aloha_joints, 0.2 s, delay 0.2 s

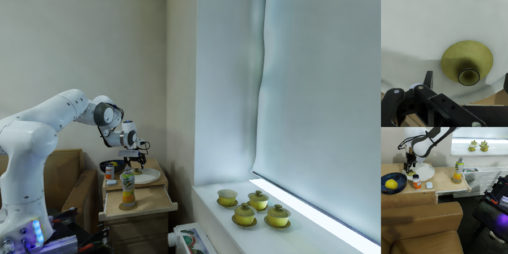R joints 21 64 9 -66 -15 144 6, 729 375 82, 23 11 -97, -45 89 -1, 85. Camera -204 -847 558, 77 62 -13, 62 -78 -1
[0.365, 1.125, 0.158, -1.153, -0.267, 2.522, 0.105, 1.00]

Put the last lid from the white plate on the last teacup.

[0.364, 1.132, 0.162, -1.144, -0.266, 2.521, 0.103, 0.95]
